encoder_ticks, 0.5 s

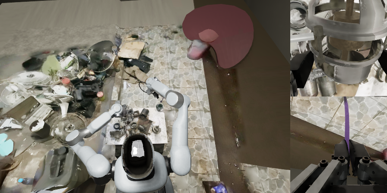R joints 47 81 -117 58 24 -17 -66, 667 -265 274, 20 -47 -86, 93 38 1, 6. L joints 3 -50 41 -96 -139 27 -64, 524 84 175, 27 -28 -92, 12 -94 32, 82. Camera -122 -29 1506, 53 -3 -85, -8 -100 -2
2585,2972,714,2709,2321,1856,1299,6,2082,1484,2520,952,468,2352,1323,82

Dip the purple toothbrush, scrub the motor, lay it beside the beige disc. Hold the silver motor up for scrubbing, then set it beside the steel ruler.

2580,2973,715,2709,2320,1855,1299,0,2080,1484,2517,950,469,2351,1324,40
